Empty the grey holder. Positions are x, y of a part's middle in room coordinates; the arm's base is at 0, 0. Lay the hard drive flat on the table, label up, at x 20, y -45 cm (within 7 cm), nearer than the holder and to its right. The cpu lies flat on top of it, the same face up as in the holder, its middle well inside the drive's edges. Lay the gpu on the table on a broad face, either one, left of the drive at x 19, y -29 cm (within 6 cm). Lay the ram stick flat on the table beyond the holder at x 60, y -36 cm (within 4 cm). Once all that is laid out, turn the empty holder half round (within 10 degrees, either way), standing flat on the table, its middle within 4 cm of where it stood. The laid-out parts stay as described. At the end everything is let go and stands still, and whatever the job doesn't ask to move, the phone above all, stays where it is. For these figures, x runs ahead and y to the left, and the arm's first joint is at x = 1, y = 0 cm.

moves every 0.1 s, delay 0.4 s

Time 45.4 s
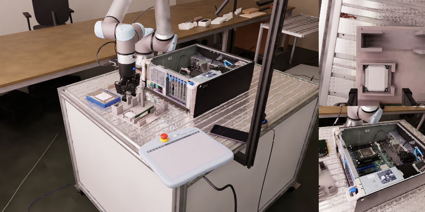C530 R461665545500600500563499577057

hold
hold
hold
R499510501
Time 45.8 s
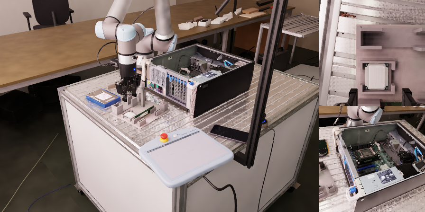C530 R462665544500600500564500577057

R499520501
R498536501
R497549501
R497553501
R498555502501501499500
R499545502
R500536502
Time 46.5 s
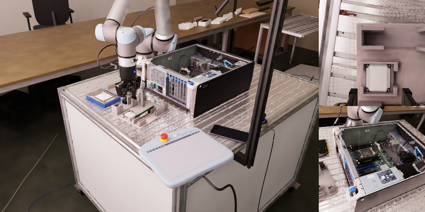C530 R461671544500600500564500577057

R500527502
R500520501
R500513501
R500508501
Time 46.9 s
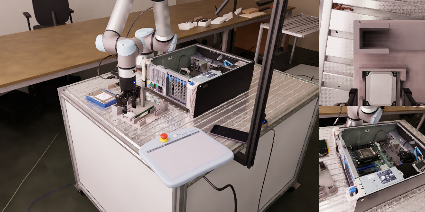C530 R461683544500600500564500577057

R501505501
R501503501
R501502501500500500460
R500501501500500500460
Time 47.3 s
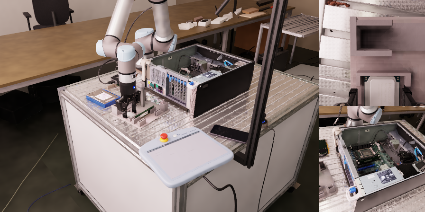C530 R461687544500600500564499577057

R500500501500500500460
hold
R500499501500500500460
R500499501500500500460
